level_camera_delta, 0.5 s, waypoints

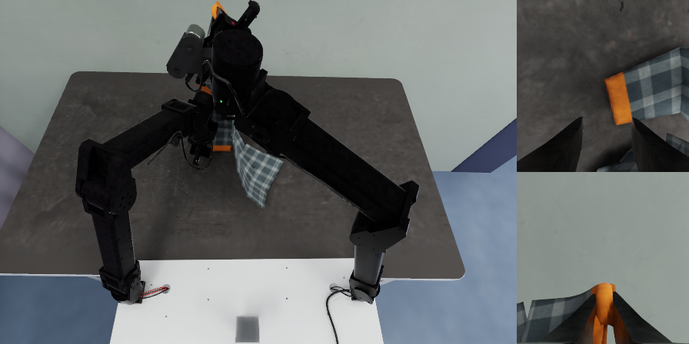R -64 299 473, -18 -8 98, 61 -79 5, 12. L -145 753 522, 9 95 31, 24 -32 91, 36. Camera 832, 1 87 49, 100 -1 0

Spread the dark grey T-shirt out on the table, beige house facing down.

R499500500500500500488 L505520510501486500501
